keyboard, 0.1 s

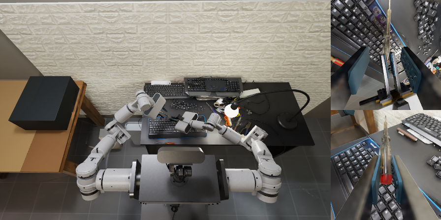R 29 1164 585, -71 52 48, 56 0 83, 12. L -30 1112 596, 40 91 10, 54 -32 78, 40. Camera 1283, -2 87 49, 100 2 0

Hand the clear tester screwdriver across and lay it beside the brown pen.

R> a2 r1 s1 x12 L> x1
